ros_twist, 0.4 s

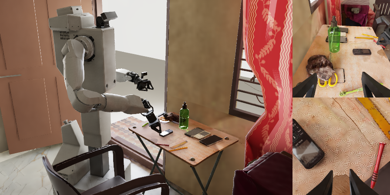R 543 -107 65, 45 18 -87, 38 -93 0, 23. L 347 233 229, 87 -42 -27, -43 -90 1, 62. Camera 1027 -1642 889, -33 88 -34, 94 35 0

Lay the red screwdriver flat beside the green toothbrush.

right_twist: {linear: {x: 0.063, y: -0.084, z: 0.000}, angular: {x: 0.02, y: -0.02, z: -0.39}}
right_gripper: {position: 0.023}
left_twist: {linear: {x: 0.000, y: 0.000, z: 0.000}, angular: {x: 0.00, y: 0.00, z: 0.00}}
left_gripper: {position: 0.062}
